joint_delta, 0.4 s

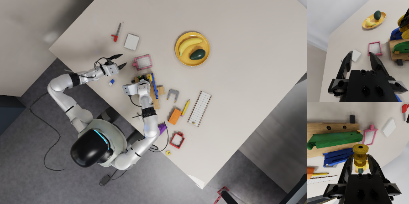R joints -91 -14 78 31 -4 3 60, 354 84 122, 32 29 -90, 42 80 41, 39. L joints -39 99 -70 -18 -60 -7 16, 343 237 145, 92 -17 -35, -34 -78 -52, 46. Camera 266 -65 1327, 3 3 -100, 71 -70 0

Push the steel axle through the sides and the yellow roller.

R500500501500499501499461 L508429501580355514570499
